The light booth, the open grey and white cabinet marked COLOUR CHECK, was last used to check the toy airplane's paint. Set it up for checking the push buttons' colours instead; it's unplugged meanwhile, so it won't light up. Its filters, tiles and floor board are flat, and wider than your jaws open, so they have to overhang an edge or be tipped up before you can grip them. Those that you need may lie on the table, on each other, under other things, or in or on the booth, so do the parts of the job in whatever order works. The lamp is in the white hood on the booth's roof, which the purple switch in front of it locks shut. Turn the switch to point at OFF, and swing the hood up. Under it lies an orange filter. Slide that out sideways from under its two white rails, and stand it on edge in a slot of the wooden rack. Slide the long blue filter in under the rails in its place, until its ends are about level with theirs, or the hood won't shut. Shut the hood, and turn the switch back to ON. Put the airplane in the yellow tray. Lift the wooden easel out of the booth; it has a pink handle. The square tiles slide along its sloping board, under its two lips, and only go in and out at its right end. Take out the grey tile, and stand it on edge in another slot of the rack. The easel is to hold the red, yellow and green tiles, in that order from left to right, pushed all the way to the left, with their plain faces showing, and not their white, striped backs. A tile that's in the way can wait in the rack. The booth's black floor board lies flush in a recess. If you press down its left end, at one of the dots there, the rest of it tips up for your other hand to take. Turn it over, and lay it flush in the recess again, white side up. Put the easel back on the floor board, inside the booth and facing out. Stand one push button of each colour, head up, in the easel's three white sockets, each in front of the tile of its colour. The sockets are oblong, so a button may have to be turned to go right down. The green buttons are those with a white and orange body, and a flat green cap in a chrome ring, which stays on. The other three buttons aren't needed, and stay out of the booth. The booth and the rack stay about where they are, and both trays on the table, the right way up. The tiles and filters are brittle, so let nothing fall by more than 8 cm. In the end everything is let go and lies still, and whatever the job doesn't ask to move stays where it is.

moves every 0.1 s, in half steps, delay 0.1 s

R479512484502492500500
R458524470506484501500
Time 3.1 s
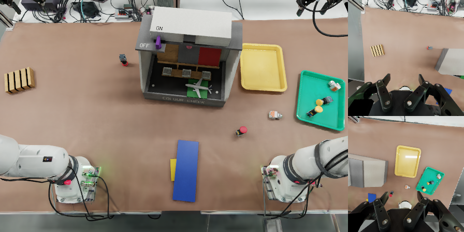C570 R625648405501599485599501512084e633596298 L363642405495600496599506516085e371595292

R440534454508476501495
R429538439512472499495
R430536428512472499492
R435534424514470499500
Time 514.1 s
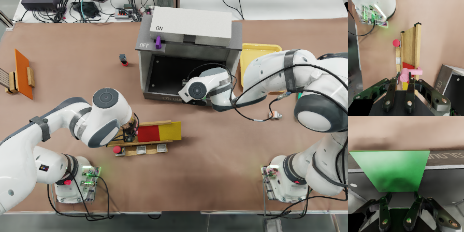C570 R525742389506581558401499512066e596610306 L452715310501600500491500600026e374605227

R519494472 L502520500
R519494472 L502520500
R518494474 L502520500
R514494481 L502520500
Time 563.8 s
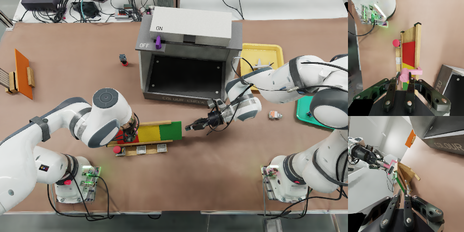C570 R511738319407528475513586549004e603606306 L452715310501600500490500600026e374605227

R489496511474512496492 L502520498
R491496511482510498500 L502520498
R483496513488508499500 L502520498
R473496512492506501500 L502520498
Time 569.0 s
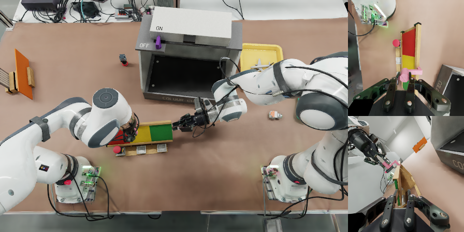C570 R495739322407528478500562579030e596611308 L452715310501600500490500600026e374605227

R514500495 L502520498
R511500493 L502520498
R509500493 L502520498
R505498492 L502520498
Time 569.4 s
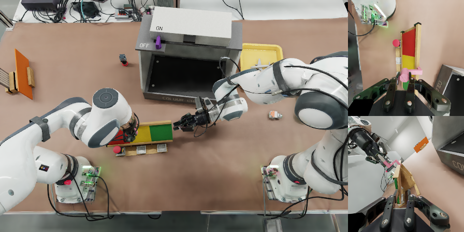C570 R496739322407527476498561579030e596611308 L452715310501600500490500600026e374605227

R504498496 L502520498
R502496498 L502520498
R502496500 L502520498
R500496500 L502520498
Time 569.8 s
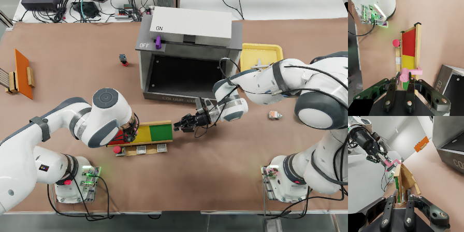C570 R496739321407527476497561579030e596611308 L452715310501600500490500600026e374605227

R500496500 L502520498
R500496500 L502520498
R500496500 L502520498
R500496500 L502520498
R500496500 L502520498
R500496500 L502520498
R496496502 L502520498
R492496501 L502520498
R486496501 L502520498
R482498500 L502520498
R478498502 L502520498
R475500506 L502520498
R473500508 L502520498
R471502509 L502520498
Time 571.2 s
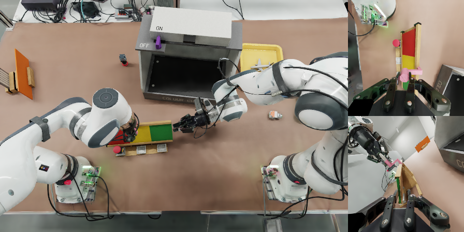C570 R495739320407527475496561579030e595611308 L452715310501600500490500600026e374605227

R475504510 L502520498
R479508510498506498500 L502520498
R481510510496506498500 L502520498
R481510510496506498500 L502520498
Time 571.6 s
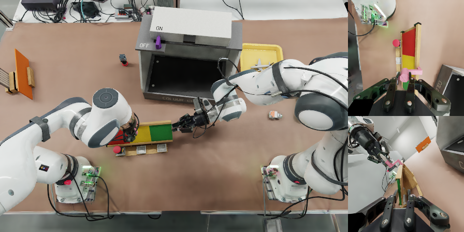C570 R494738320407526475496560580030e595611307 L452715310501600500490500600026e374605227

R481510510496506498500 L502520498
R481510510496506498500 L502520498
R481510508496504498500 L502520498
R483510507 L502520498
R488510505 L502520498
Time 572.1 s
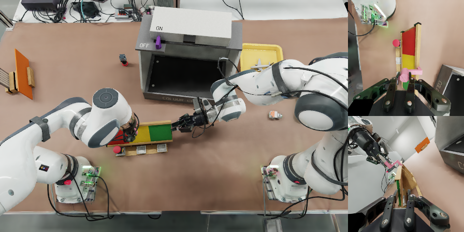C570 R493738321407527476497561579030e595612307 L452715310501600500490500600026e374605227

R494510503 L502520498
R496508502 L502520498
R494506501 L502520498
R494504501 L502520498
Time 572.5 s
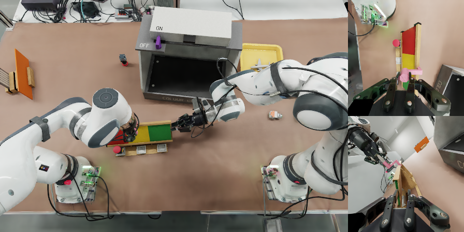C570 R492739321407527477498562579030e594612308 L452715310501600500490500600026e374605227

R494502501 L502520498
R494502501 L502520498
R494502501 L502520498
R494502501 L502520498
R494502501 L502520498
R496502502 L502520498
R494502501 L502520498
R494502501 L502520498
R494502501 L502520498
R500496496 L502520498
R505492490 L502520498
R509488485 L502520498
R516482479 L502520498
R536482481 L502520498
R556480481 L502520498
R577468491 L502520498
R592454502 L502520498
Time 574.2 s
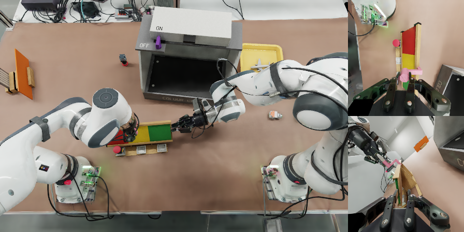C570 R494740320407528477499563578030e595611308 L452715310501600500490500600026e374605227

R593440512 L502520498
R589430512 L502520498
R572440502 L502520498
R555452489 L502520498
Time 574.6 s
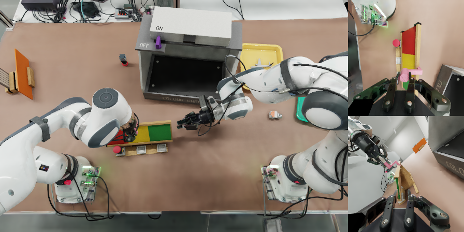C570 R502735325406528479501562579030e600608306 L452715310501600500490500600026e374605227

R544464480 L500500498
R536472477500494502500 L500480500
R534474477500494502500 L500460500
R534474479500494504500 L500440500
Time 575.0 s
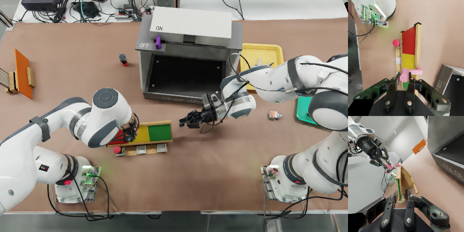C570 R503734325407528478500561579030e602606305 L452715310501600500490500600026e373605227

R532476483 L500412502
R525480490 L501386508502498502490
R516488497 L498370518504496502490e487526463
R506494499 L492364525506494503490
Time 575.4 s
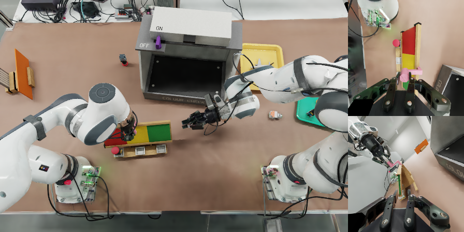C570 R507731322407527477498562579030e604605304 L452706309502600497490503599026e372606225

L479370538508492505490
R496504502 L465376553508490505490
R494506501 L452388566505488507490
R494506501 L443398573505488507490
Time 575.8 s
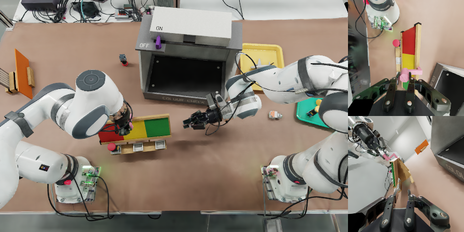C570 R508730322406527477498561579030e606604303 L448692314503600498486502599026e371608222

R496506502 L435410581503490506490
R496506502 L430418582503490506490
R496506502 L426426584503490506490
R496506502 L424430584503492506490
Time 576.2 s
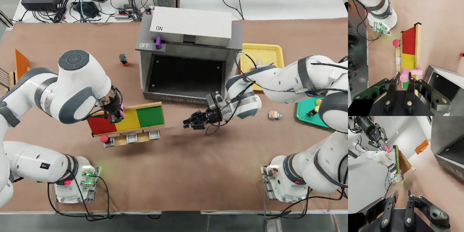C570 R508730322406527477498561579030e606604303 L441686322503600498483502598026e372608222

R496506502 L422436585503492506490
R496506502 L422440585503492506490
R496506502 L420446587501492506490
R494506501 L422452587501492506490
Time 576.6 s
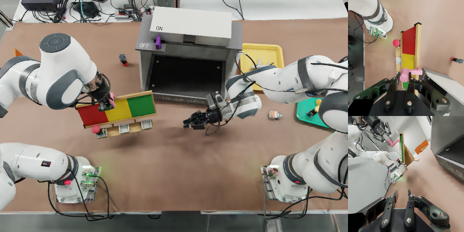C570 R508731322406527477498562579030e605604303 L431682332504600500480501598026e374607224

R496506502 L422456591499494506490
R496504502 L421460593499494506490
L423464598499494506490
L423468602501492506490
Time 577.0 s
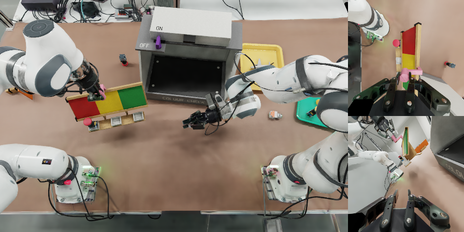C570 R507731323407527477498562579030e605604304 L420681341504600499477501597026e376605228

L420470603501492506490
L419472603501492506490
L419476603501494508490
L417478603501494508490
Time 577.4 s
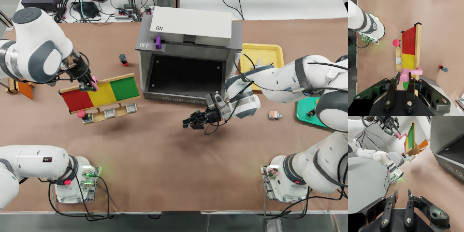C570 R507732323406527477498562579030e605605304 L409681353504600500474501597026e378601236

L417480603501494508490
L415482603499494506490
L415486603499494506490
L413488603499494506490
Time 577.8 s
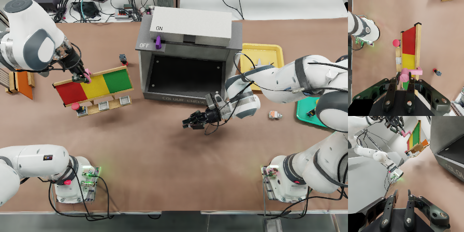C570 R507732323407527476498562579030e605605304 L399683363504600500472502596026e379597245

L413492603501494508490
L411494600501494508490
L411496600501494508490
L411500598499494506490
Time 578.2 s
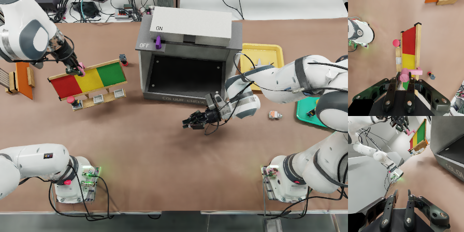C570 R507732323407527476498562579030e605605304 L390686374504600500470501595026e379594255

L409502600499494506490
L409506600499494508490
L409510600499494508490
L409512598501494508490
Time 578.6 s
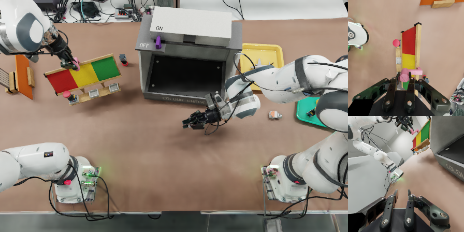C570 R507732323407527476498562579030e605605304 L380691384505600500468502595026e377593266

L409516596501494508490
L407518594499494508490
L409520592499494508490
L412520589499494508490
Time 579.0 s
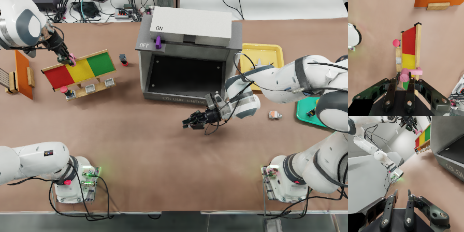C570 R507732323407527476498562579030e605605304 L371697393505600500465502594026e374593277

L427512576499496508490
L438514563499498508490
L447514552501498508490
L452514544501498508490
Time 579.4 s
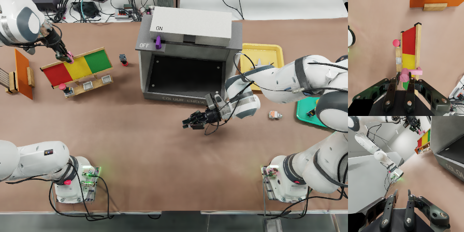C570 R507732323407527476498562579030e605605304 L367702399505600500464502593026e372593286

L452510538501498508490
L455506532501498508490
L459502528501500508490
L462502525501500510490
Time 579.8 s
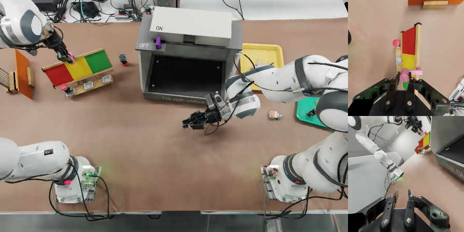C570 R507731323407527476498562579030e605605304 L365706401505600500463502593026e371594289

L464502523501500510490
L464504521501500508490
L466504521501498508490
L466500519501498508490
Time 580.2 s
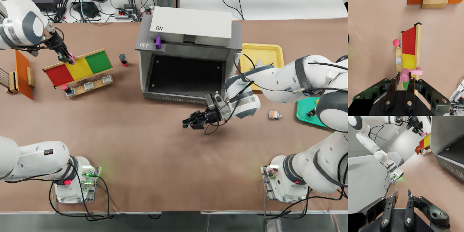C570 R507731323406526476498562579030e605604304 L365708402505600500464502593026e371594290

L466496517501498508490
L467490515501498508490
L467488515501498508490
L467486515501498508490
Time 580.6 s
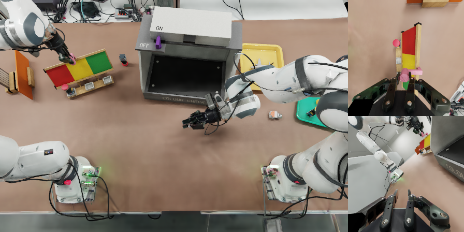C570 R507731323406526476498562579030e605604304 L365709402505600500464502593026e370595291

L467486515501498508490
L471486513499498508490
L481488512
L491492509
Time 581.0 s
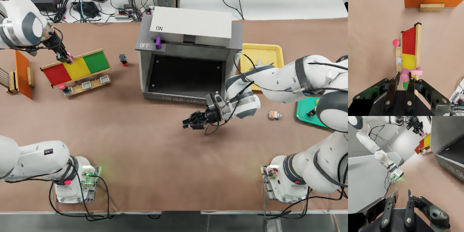C570 R507731322407527476498562579030e605604304 L361708403502600501464500593026e370595291

L502498504
L504502500
L506504499
L506504499
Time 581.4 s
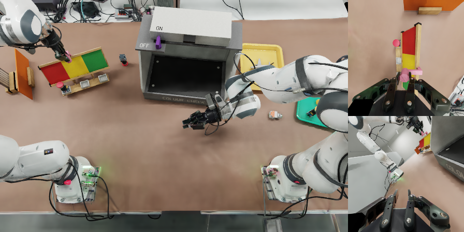C570 R507731322407527476498562579030e605604304 L360707404501600500463500593026e370595292

L504500498
L504498498
hold
hold
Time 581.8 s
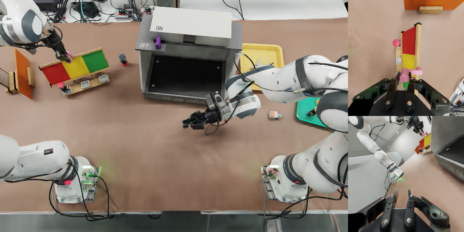C570 R507731322407527476498562579030e605604304 L361708404501600499463501593026e370595293

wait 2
L499508494
L499518492
L499518492
L497526492
L497528494
L497530494500502500490
L496528498
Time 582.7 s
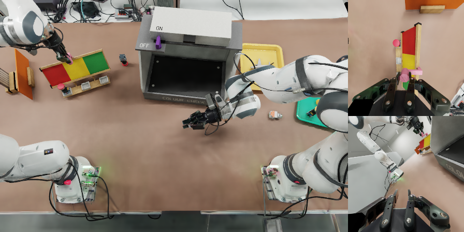C570 R507731322407527476498562579030e605604304 L361710403501600498463503593026e370595293

L496528500
L496526502
L496524502
L496520500
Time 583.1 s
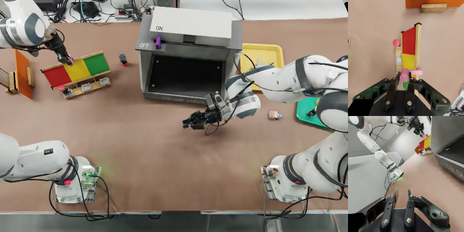C570 R507731322407527476498562579030e605604304 L361713403502600497463503593026e369596295

L496516500
L496512500
L496510500
L496510500
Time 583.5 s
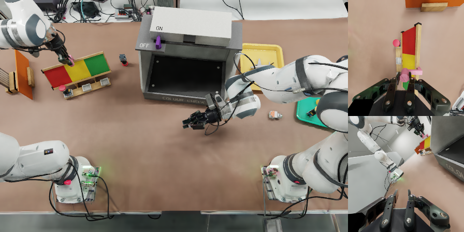C570 R507731322407527476498562579030e605604304 L361713403502600497463503593026e369596295

L496510500
L496510498
L496506496
L496502496
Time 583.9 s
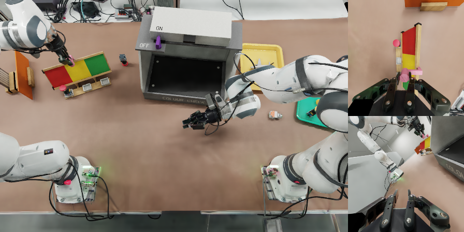C570 R507731322407527476498562579030e605604304 L361714403501600498463502593026e369596295

L496502496
L496502496
L496502496
L498502496
L498502498
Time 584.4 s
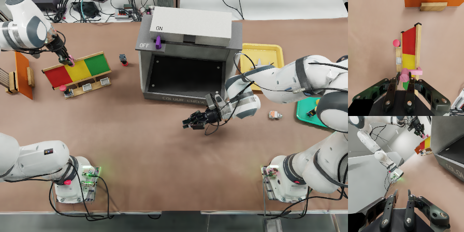C570 R507731322407527476498562579030e605604304 L361714403501600499463502593026e369596295

hold
hold
hold
hold
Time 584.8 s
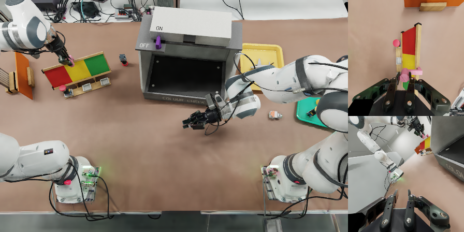C570 R507731322407527476498562579030e605604303 L360714403501600499464501593026e369596294

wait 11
R490494477504488498500
R482488454510476497500
R470482431516462497500
R461476418520454496500
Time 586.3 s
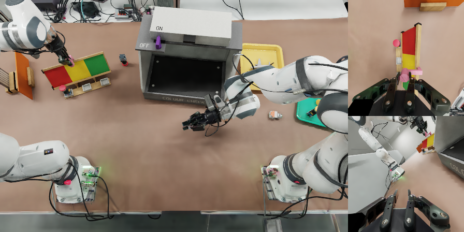C570 R506730316410529467489558581030e605604302 L360714403501600499464501593026e369596294

R459476418518448496500
R459478422517446493500
R464484433515448491500 L500502498500498500520
R467490441513448489500 L500502498500498500520
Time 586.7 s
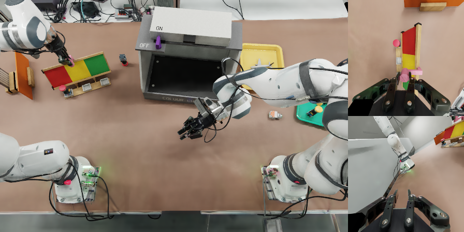C570 R501726303423535447468550580030e604603298 L360714403501600499464501593029e369596294

R471494447513448489500 L500502498500498500520
R474498454513448489500 L502500500500500500513
R477504460511448489500 L504472500
R479512464509448487500 L506444501
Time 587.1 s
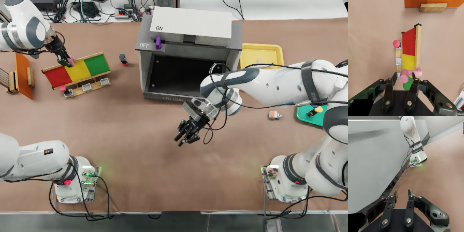C570 R500724296439543434451545575030e603603297 L360714402501600499464502593046e369595294

R483518468507448487500 L510416501500504502500
R484522473505446486500 L516396503500506502500
R488526479505446486500 L538402499499520510500
R491528485503446486500 L558416497496532518500
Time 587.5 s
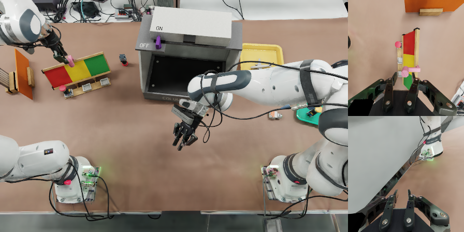C570 R500723291460551424435543563030e599605298 L361703402500600498465502594046e371594290

R497530492503446486500 L573438492494544524493
R500532498503446484500 L579450491494548528493
R506534505505446484500 L575462489494550528489
R507534509505446484500 L569466488494552528500
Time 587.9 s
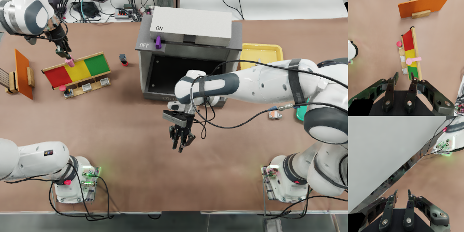C570 R501725289485557419422543545030e593609300 L373695400489599496486503599039e374594286

R511534515508446483500 L564472484494552528493
R514536519508446481500 L562474481494552528500
R518536526508446481500 L562478475494554526493
R519536530510446481500 L563482471496554526500
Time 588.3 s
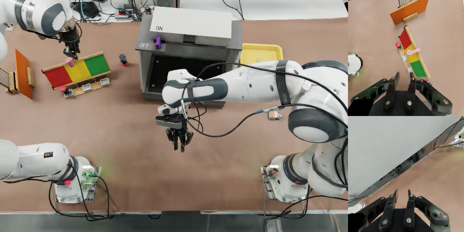C570 R504726290510562422415545525030e586615302 L383693397476597496511507599032e376593285

R521538536510446481500 L561486467496554524492
R521538540510446479500e436580522 L560490461496554524500
R522536544512446479500 L560494453496554524493
R520536546512446481500 L561496451496556524500
